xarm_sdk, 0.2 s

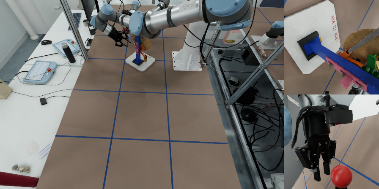R 560 -73 259, 18 92 -34, 50 -38 -78, 8. L 544 65 238, -77 1 -63, -56 -48 68, 39. Camera 383 1114 1006, 2 -57 -82, -100 -4 0
right.set_servo_cartesian([560.2, -73.2, 258.6, -113.5, -31.8, 1.7])
right.set_gripper_position(75)
left.set_servo_cartesian([544.0, 64.7, 238.3, 132.9, 21.9, -71.4])
left.set_gripper_position(380)

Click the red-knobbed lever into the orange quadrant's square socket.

right.set_servo_cartesian([555.7, -71.0, 253.7, -113.7, -31.6, 1.7])
right.set_gripper_position(0)
left.set_servo_cartesian([544.1, 64.7, 238.2, 132.9, 21.9, -71.4])
left.set_gripper_position(381)
